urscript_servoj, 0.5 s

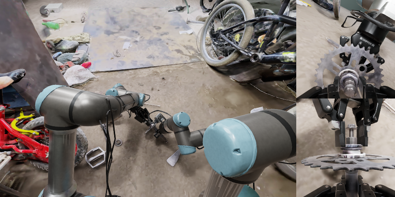R joints 101 -76 139 -176 -76 -210, 420 -11 40, 31 31 -90, 70 -71 -1, 23. L joints 70 -53 94 -92 -145 -75, 468 35 80, -63 -64 -44, -77 45 45, 40. Camera -69 79 925, 66 -4 -75, -7 -100 0
servoj([1.7714, -1.3280, 2.4344, -3.0663, -1.3187, -3.6665]) # right
rq_move(189) # right
servoj([1.2139, -0.9254, 1.6453, -1.6050, -2.5292, -1.3063]) # left
rq_move(138) # left

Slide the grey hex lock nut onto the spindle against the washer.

rq_move(255) # right
servoj([1.3131, -0.8942, 1.4302, -1.3233, -2.4627, -1.1840]) # left
rq_move(98) # left
